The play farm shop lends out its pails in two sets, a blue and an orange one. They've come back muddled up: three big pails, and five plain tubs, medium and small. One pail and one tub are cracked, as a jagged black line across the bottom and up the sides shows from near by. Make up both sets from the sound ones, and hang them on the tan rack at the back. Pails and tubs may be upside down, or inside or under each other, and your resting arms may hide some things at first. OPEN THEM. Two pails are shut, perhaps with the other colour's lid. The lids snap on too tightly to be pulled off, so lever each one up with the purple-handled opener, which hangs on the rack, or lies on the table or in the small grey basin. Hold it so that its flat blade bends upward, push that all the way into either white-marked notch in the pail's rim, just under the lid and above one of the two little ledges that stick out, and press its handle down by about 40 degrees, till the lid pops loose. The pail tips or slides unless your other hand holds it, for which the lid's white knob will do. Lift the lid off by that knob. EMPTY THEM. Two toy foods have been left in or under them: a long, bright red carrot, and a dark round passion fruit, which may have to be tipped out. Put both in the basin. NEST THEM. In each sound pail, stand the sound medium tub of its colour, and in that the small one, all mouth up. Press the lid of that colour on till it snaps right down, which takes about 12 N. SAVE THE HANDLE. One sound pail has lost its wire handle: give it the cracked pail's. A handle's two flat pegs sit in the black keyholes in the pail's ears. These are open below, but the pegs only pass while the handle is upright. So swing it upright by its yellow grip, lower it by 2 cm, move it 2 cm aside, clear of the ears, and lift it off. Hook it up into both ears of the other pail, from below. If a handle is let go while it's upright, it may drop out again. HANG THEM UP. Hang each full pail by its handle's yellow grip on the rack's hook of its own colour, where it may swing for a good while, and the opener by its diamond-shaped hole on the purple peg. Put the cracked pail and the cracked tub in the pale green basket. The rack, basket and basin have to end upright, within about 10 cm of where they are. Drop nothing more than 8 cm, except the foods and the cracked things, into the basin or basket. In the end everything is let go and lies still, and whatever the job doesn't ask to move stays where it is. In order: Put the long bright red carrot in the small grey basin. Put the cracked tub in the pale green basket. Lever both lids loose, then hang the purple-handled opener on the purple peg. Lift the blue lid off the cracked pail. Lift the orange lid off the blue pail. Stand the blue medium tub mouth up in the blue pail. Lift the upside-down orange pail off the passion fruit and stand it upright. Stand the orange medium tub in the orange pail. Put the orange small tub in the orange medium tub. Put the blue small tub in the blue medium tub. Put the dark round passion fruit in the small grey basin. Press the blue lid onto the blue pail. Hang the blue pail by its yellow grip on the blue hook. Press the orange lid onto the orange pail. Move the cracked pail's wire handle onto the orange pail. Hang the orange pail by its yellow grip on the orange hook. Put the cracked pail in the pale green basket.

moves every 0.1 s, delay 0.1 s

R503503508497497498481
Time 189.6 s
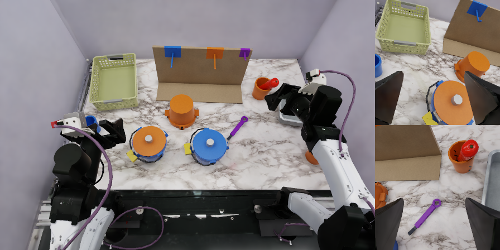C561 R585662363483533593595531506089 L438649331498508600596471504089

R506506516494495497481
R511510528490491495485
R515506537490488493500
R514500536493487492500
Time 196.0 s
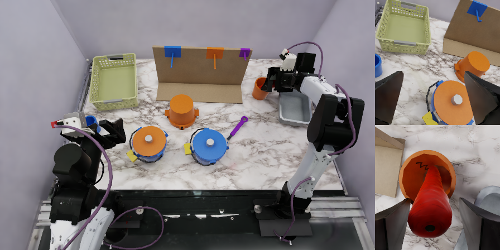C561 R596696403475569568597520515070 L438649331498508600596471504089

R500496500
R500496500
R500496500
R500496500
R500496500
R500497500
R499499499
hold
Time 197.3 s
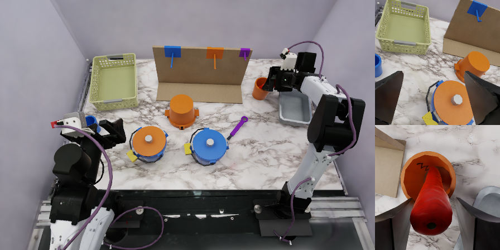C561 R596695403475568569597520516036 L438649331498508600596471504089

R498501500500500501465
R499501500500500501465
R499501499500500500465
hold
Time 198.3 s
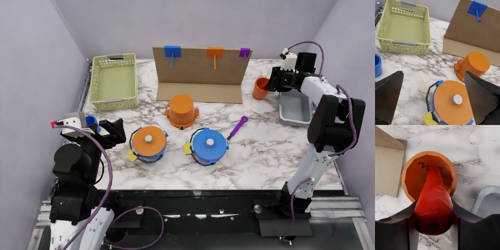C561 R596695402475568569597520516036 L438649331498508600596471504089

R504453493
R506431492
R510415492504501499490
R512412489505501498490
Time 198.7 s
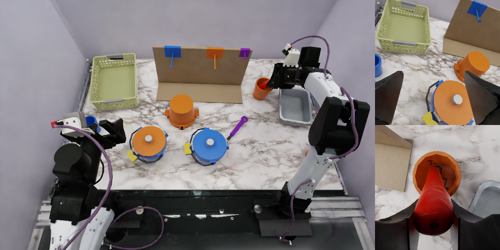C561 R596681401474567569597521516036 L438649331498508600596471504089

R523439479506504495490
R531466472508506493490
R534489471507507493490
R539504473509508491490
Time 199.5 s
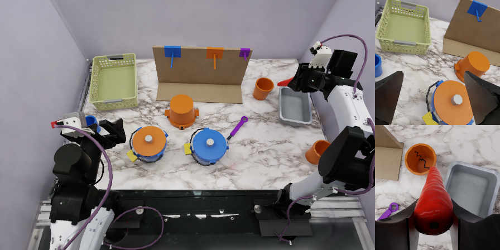C561 R611670383489557582599510507036 L438650331498508600596471504089

R543508491520509486490
R540513494521509486490
R537515497521509485490
R534517498521508485490
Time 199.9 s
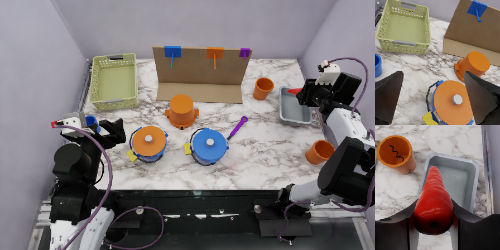C561 R620679376500546589600501500036 L438650331498508600596471504089

R529519502521508485490
R526517507521509485490
R522509511517508488490
R520512511513507491490
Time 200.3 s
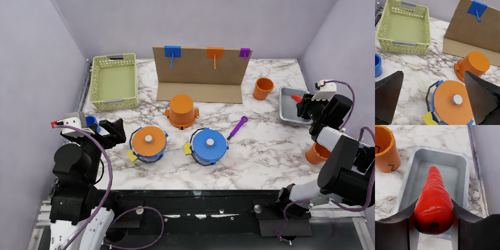C561 R623690373508534594600493495036 L438650331498508600596471504089

R517509511510505492490
R515508509508505494490
R513514506504504496490
R512514505503504497490
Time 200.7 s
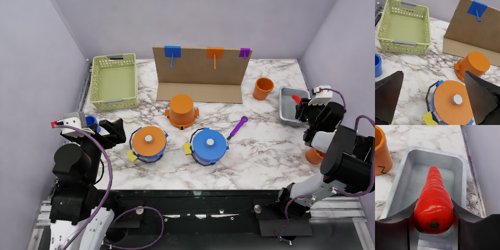C561 R625693375510527596599489493036 L438650331498508600596471504089

R511514504502504497490
R510516503501504498490
R510516502501504498490
R510512502501504498490
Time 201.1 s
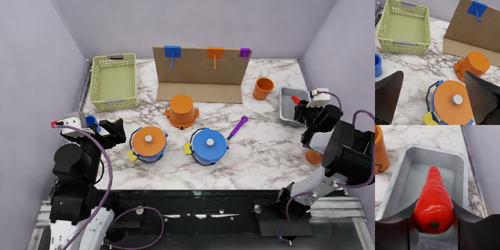C561 R625696376510525596599488493036 L438650331498508600596471504089

R510512502500504498490
R510512502500504498490
R510514502500504498490
R509515501499504499490
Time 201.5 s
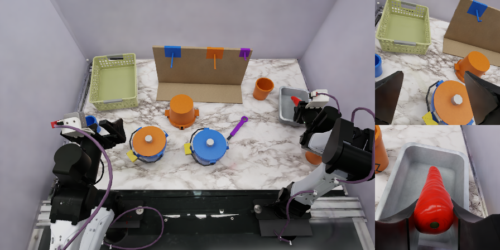C561 R625697376510524597599488493036 L438650331498508600596471504089

R509513500499504499490
R509509501500504499490
R509507501500504498490
R509508501499504499490
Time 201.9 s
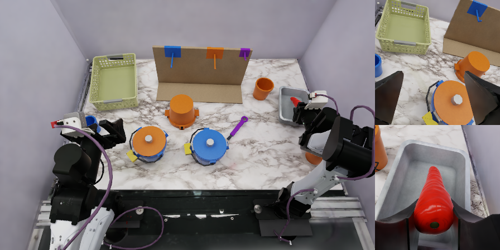C561 R625698376510523597599488493036 L438650331498508600596471504089

R508509500499504499490
R508508500498504499490
R506504500499503499490
R505500501
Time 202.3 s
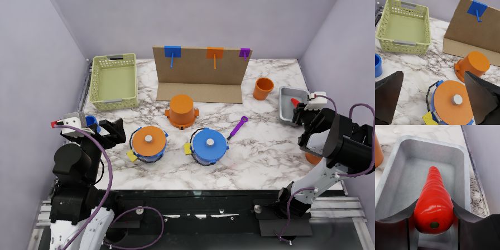C561 R627701376513525596599487490036 L438650331498508600596471504089

R503498501
R502498501
R501498501
R501498501
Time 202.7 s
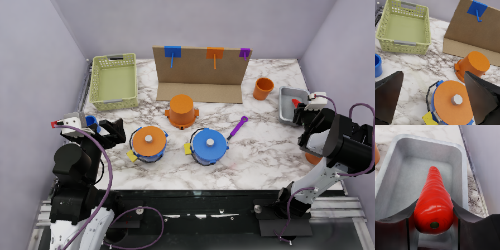C561 R628701376514525596598486489036 L438650331498508600596471504089

R501498501
R500498502
R500498502
R500498502
R500498502
R500498502
R500498501
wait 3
R500500500500500500523
R500500500500500500523
R500500500500500500522
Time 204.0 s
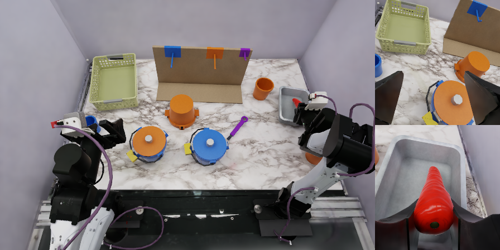C561 R628700376514525596598486489055 L438650331498508600596471504089

hold
hold
hold
hold
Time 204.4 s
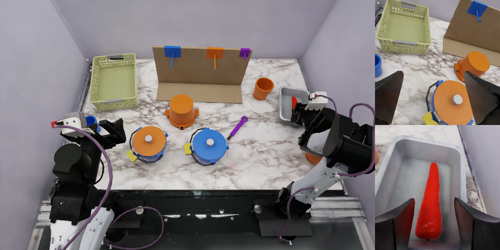C561 R628700376514525596598486489058 L438650331498508600596471504089

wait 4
R500492500
R500484500
R500470500
R499456500
R496450503496500501471
R492455505490500503471
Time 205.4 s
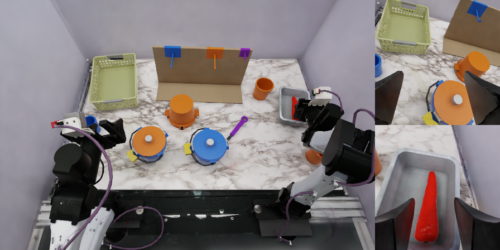C561 R628688378515521597598485488051 L438650331498508600596471504089

R482475514480499506477
R473496520472499509500
R472516514472499509500
R471530513469500509500
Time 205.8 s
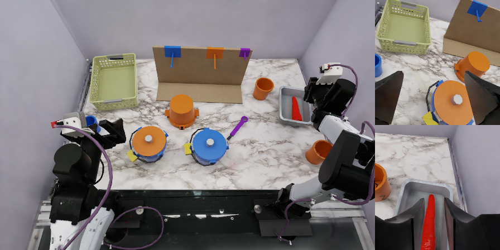C561 R624671388512529595599486492028 L438650331498508600596471504089

R473540511467502509500
R477536511471502508500
R473529515472502508500
R472527515472502508500
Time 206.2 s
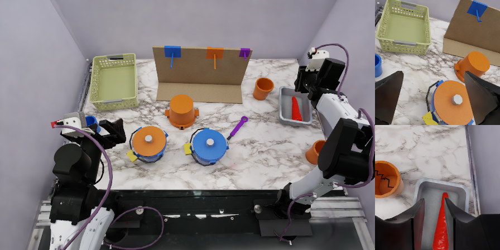C561 R617676395509551586599490496028 L438650331498508600596471504089

R477523513475503507500
R472527514474502507500
R473531508473502507500
R475529509474502506500
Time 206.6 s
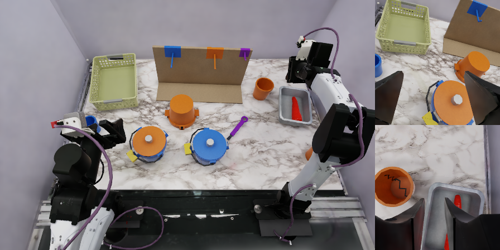C561 R611678405506566575600493497028 L438650331498508600596471504089

R477530504476502506500
R480531496477502506500
R483529493479502505500
R486525493482502504500
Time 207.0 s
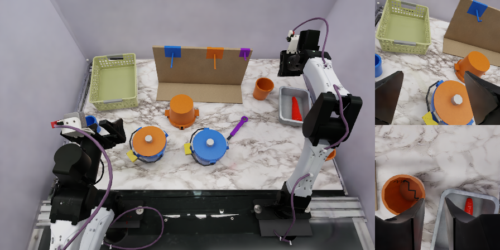C561 R607683411504577564600497498028 L438650331498508600596471504089

R486522493484502504500
R486520492486501503500
R487517492488501503500
R489518491488501502500
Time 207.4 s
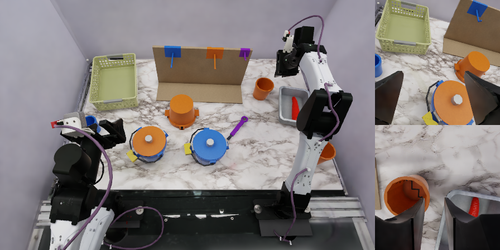C561 R605686412502582557600499497028 L438650331498508600596471504089

R490519491489501502500
R491520492489501502500
R491518490490501502500
R492514490492501502500
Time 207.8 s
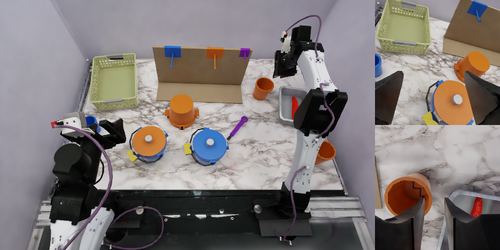C561 R604688413502585553600500497028 L438650331498508600596471504089

R492511490493501502500
R492509491494500501500
R492508492495500501500
R492509493495500501500
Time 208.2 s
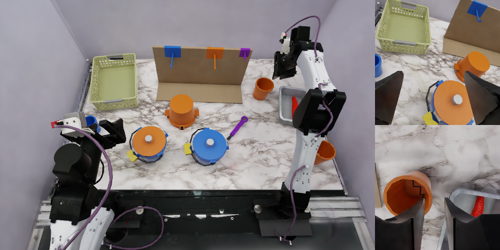C561 R604689412501586552600500497028 L438650331498508600596471504089

R493509494495500501500
R495508495496500501500
R498505497
R501501498
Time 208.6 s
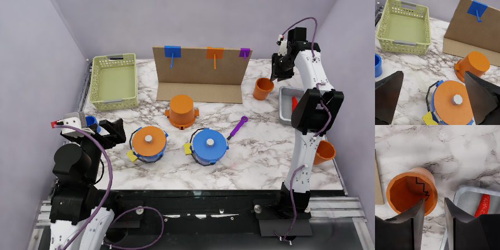C561 R602691410500588548600501497028 L438650331498508600596471504089

R502498500
R502497501
R502497501
R501498501
R501497501
R501497501
R501498501
R500498501
R500498501
R500498501
R500498501
R500498501
R500498501
R500498501
R500498501
R501505501
R502511500
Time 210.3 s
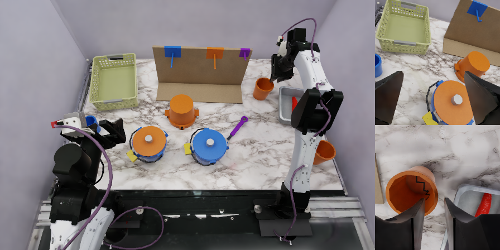C561 R602691410500588548600501497028 L438650331498508600596471504089

R501512499
R500514497
R501509498
R501507500
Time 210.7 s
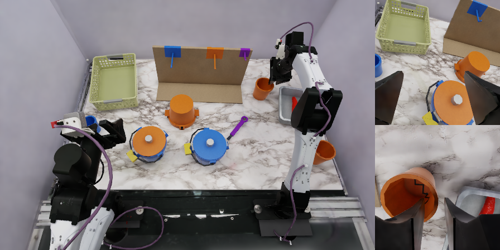C561 R602696410500588547600501497028 L438650331498508600596471504089

R501507498
R501504499502501500500
R501504498
R501503498
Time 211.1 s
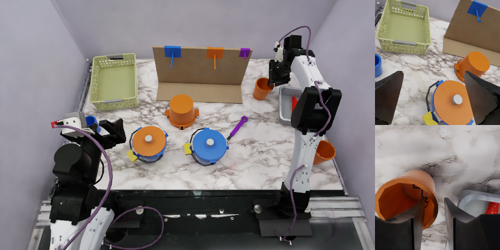C561 R602701410500588547600501497028 L438650331498508600596471504089

R501498499
R501493500
R501491499
R501491497
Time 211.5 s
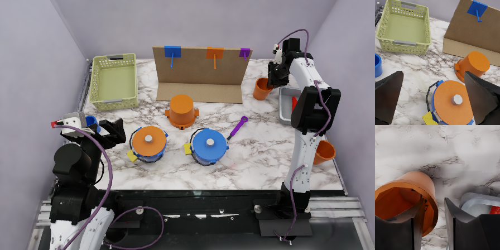C561 R602703411500588547600501497028 L438650331498508600596471504089

R501491496
R501491496
R501492497
R501494499
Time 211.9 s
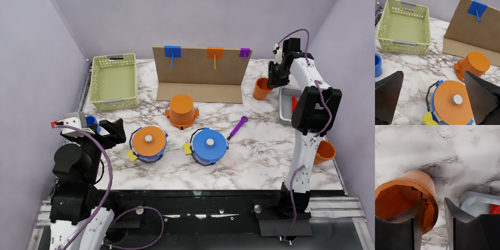C561 R602701410500588548600501497028 L438650331498508600596471504089

hold
R501503499
R501504499
R501505499
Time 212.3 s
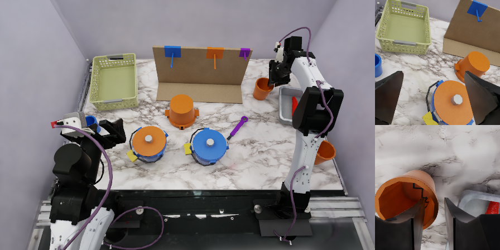C561 R602699410501587549600501497028 L438650331498508600596471504089

R501504499
R501504499
R501504499
R501504499
R501504499
R501504499
R501503500
R500503500
R500503500
R500503500
R500503500
R500503500
R500503500
R500502500
R500503500499499500472
R500502500499499500472
R500502500499500500481
R499502500499499500495
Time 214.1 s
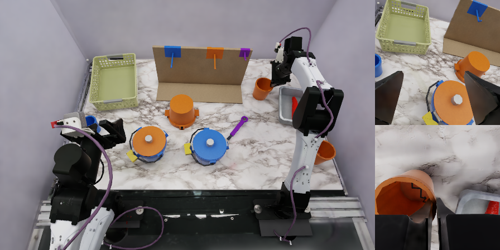C561 R602700410501587549600501496007 L438650331498508600596471504089

R499502500499499500494
R499502500499499500494
hold
hold
R499502500
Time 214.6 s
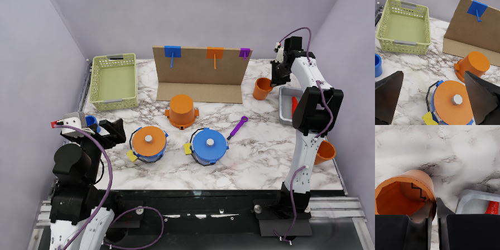C561 R602700410501587549600501496007 L438650331498508600596471504089

hold
hold
hold
hold
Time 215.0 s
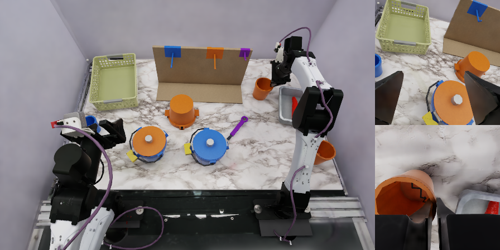C561 R602699410501587548600501497007 L438650331498508600596471504089

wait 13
R500498500
R500494500
R500488500
R500481499
R492470494
R485459489
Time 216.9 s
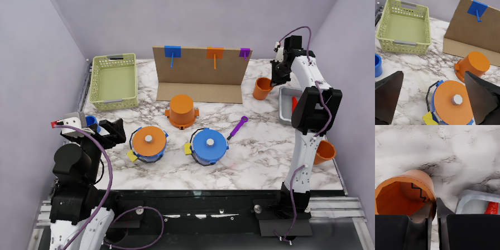C561 R602699410500588547600501497007 L438650331498508600596471504089

R474455481
R465453477504501500494
R457450472506501500494
R455449471508502500494
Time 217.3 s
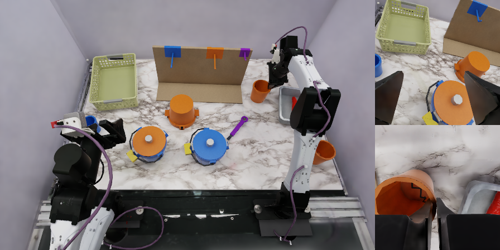C561 R594699403500591541600500499007 L438650331498508600596471504089

R458449474510503500494
R462453477511504501494
R463459479511505501494
R463463479510505501494
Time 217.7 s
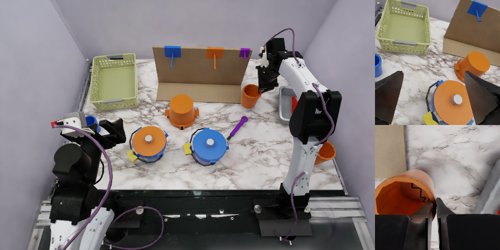C561 R581694394500591540600500501007 L438650331498508600596471504089

R462465479510505501494
R461466479511505501494
R461467478511505502494
R462468478511506502494
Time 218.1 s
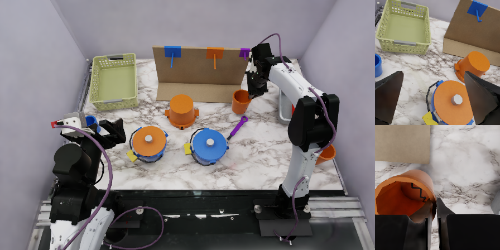C561 R569693386501592540600498502007 L438650331498508600596471504089

R463470479511506502494
R464474479511506502494
R464477478510506503494
R468483481510506503494
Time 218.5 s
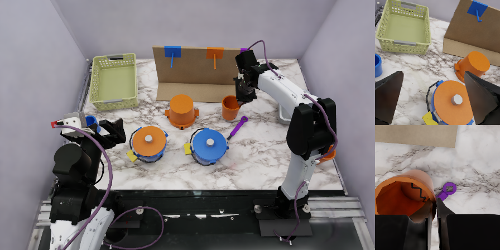C561 R556694377502591540600497502007 L438650331498508600596471504089

R473486486510506503494
R479488490510506503494
R486486495511506504494
R492485500511506504494
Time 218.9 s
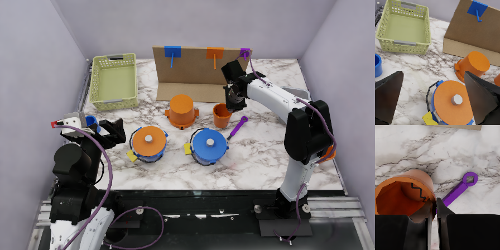C561 R549698371503592540600496502007 L438650331498508600596471504089

R496484504511506504494
R497485505510505504494
R497488505509504503494
R497491504508503503494
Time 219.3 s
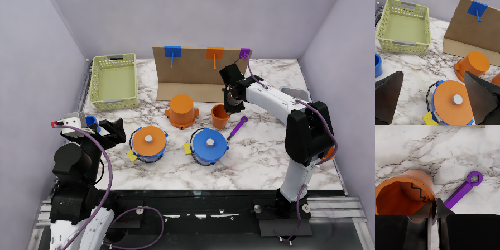C561 R548699372502590543600498499007 L438650331498508600596471504089

R498493503507503503494
R498495502507503502494
R498497502506503502494
R499499501505503502494
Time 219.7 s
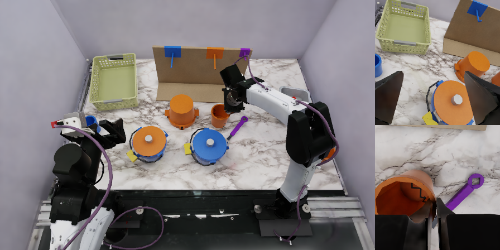C561 R548699372502589545600499499007 L438650331498508600596471504089

R499499501504503501494
R499498500504503501494
R500498499503503501494
R500498499503503501494
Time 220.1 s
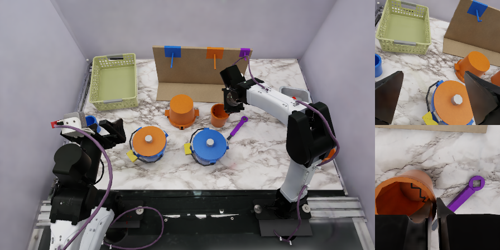C561 R548699373501589546600499499007 L438650331498508600596471504089

R500498498503503501494
R500498498503503501494
R500498498503503501494
R500498498503503501494
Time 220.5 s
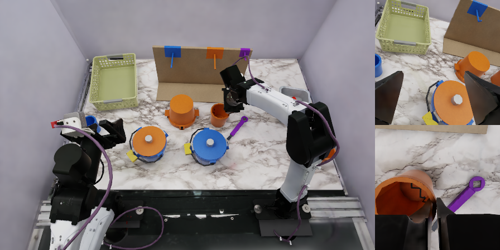C561 R547699373501588547600499499007 L438650331498508600596471504089

R500498498503503501518
R500498498502503501518
R500498498502503501517
R499493500503503501500
R499492500504502501500
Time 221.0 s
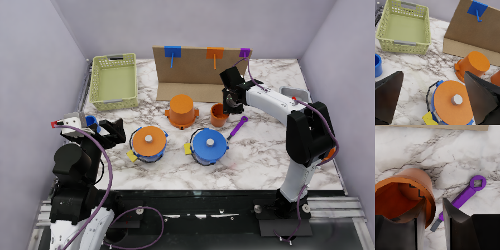C561 R548701372502589546600499498024 L438650331498508600596471504089

R499491501504502501500
R500490501503501501500
R500488503503501501500
R500488503503500501500
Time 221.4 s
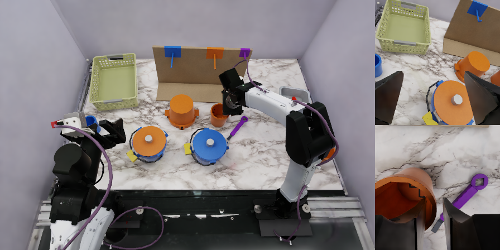C561 R547701372502588547600499496024 L438650331498508600596471504089

R500490503
R500494502
R500498501
hold
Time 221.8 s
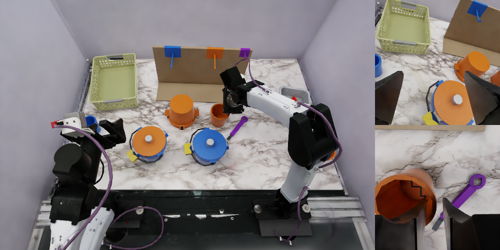C561 R547699372502587549600500496024 L438650331498508600596471504089

hold
R500495501 L511503506497502502460
R500490501 L521507511495505503460
R500484501 L533511518493507505460
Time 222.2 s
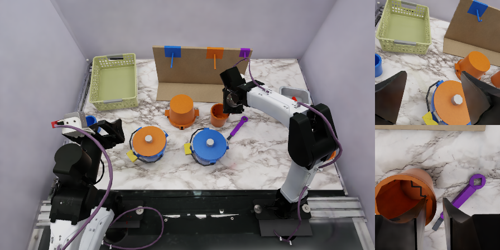C561 R547699372502587549600500496024 L441651332501511599596473502051

R500480501 L533509521493506506477
R501478499 L532505523495503506481
R502483497 L519496517499500503491
R507482492499498499500 L521491518500501502500
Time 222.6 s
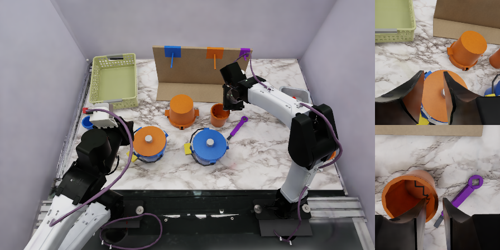C561 R547694373501587550600501496024 L452659337510524596598480495029

R512481488500496499500 L524488519501502501500
R516477485500494499500 L533489522500504501500
R513482487500495499500 L528488517501504500500
R521488481498493499500 L528494518499504501500
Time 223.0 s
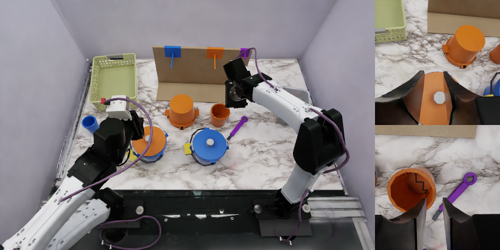C561 R548686372500585553600501499024 L460661342513531594599485492029

R527495474497490499500 L529494518499504501500
R533496467496488498500 L537491522499506500500
R525496474497490499500 L530490518500504499500
R521490477499488500500 L530494518499505500500
